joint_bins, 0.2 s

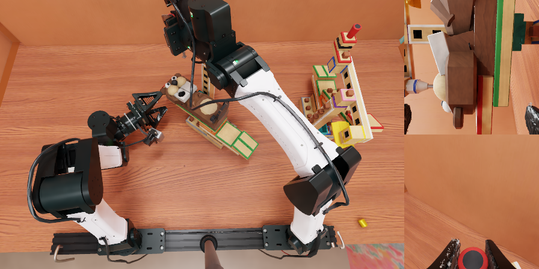R joints 35 116 119 -20 -1 0, 504 97 377, 79 55 -28, 57 -82 0, 18. L joints 8 111 35 75 62 90, 400 154 152, 58 -81 0, -1 0 -100, 95. Camera 60 34 796, 34 -1 -94, -3 -100 0

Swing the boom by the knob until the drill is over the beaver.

131 119 116 131 129 127 38 128 128 128 128 128 128 255
